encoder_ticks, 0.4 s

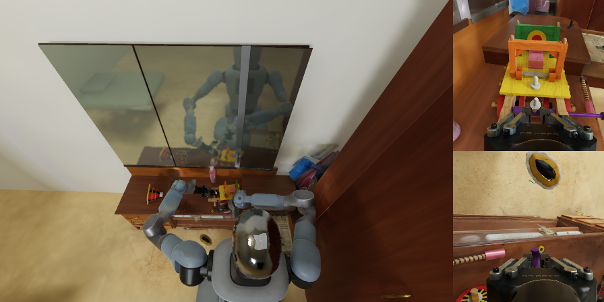R joints 14 70 -75 95 -33 9 -39, 410 148 66, 13 50 -86, -13 87 48, 12. L joints 15 -45 27 -56 -34 -7 67, 544 183 75, 13 -83 -54, -98 -17 3, 16. Camera -124 76 1340, 66 2 -75, 3 -100 0
2206,2839,1200,3124,1671,2153,1607,12,2219,1541,2350,1409,1659,1972,2816,16

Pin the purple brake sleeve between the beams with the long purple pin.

2208,2845,1204,3106,1674,2164,1611,0,2219,1541,2350,1409,1659,1972,2816,0
